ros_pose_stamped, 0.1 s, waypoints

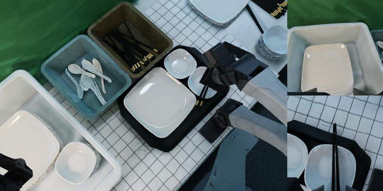R 133 -338 80, 15 -35 -92, -95 -31 -3, 43. L 341 290 254, 74 -2 -67, -3 -100 0, 73. Camera 149 3 778, 18 -19 -97, -70 -71 1
right_pose: {position: {x: 0.1327, y: -0.3376, z: 0.0796}, orientation: {x: 0.792, y: -0.578, z: 0.166, w: 0.102}}
right_gripper: {position: 0.0425}
left_pose: {position: {x: 0.3409, y: 0.2899, z: 0.2536}, orientation: {x: 0.913, y: -0.012, z: 0.408, w: 0.007}}
left_gripper: {position: 0.0734}

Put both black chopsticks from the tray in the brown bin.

right_pose: {position: {x: 0.1349, y: -0.3444, z: 0.0593}, orientation: {x: 0.804, y: -0.562, z: 0.164, w: 0.101}}
right_gripper: {position: 0.0426}
left_pose: {position: {x: 0.3407, y: 0.2900, z: 0.2532}, orientation: {x: 0.913, y: -0.012, z: 0.407, w: 0.007}}
